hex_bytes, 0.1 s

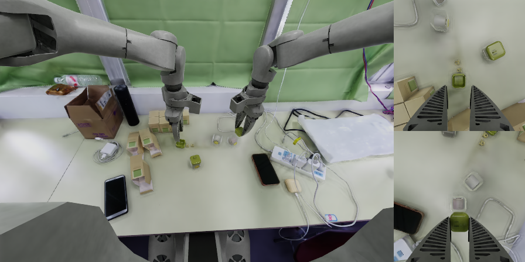R 209 539 500, -4 100 2, -45 -4 89, 40. L -74 536 468, 0 100 0, -17 0 -99, 53. Base. Head 0 48. Camera 619, 1 74 67, 100 -1 0

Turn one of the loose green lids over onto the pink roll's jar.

87A8058237758827E4B408008008008008008008D1800800800800800
